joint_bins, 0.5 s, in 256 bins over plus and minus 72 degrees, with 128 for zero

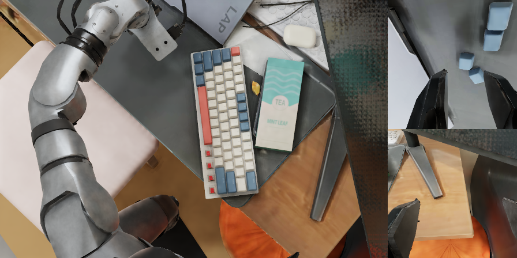R joints 28 -9 7 -46 8 26 6, 230 -134 96, 92 19 -33, 20 -98 -2, 80. L joints -33 76 -25 43 30 -19 -54, 266 435 44, 23 24 -94, -97 -1 -24, 35. Camera 125 65 878, 11 15 -98, 82 -57 0

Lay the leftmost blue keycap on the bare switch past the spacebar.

128 128 128 128 128 128 128 255 122 125 126 139 132 121 131 113
